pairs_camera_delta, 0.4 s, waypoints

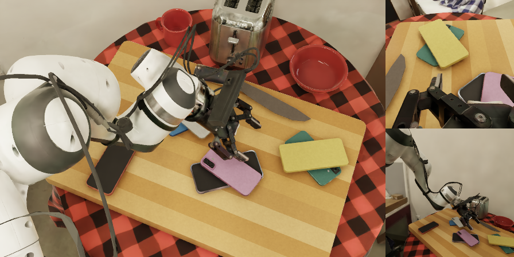R 145 37 1150, 75 53 39, -38 84 -40, 88. Camera 1146, 0 -48 -88

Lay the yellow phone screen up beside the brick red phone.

position x=+96 y=+26 z=+25 rotation rx=-3.5 ry=-14.7 rz=-25.1 grip=+1
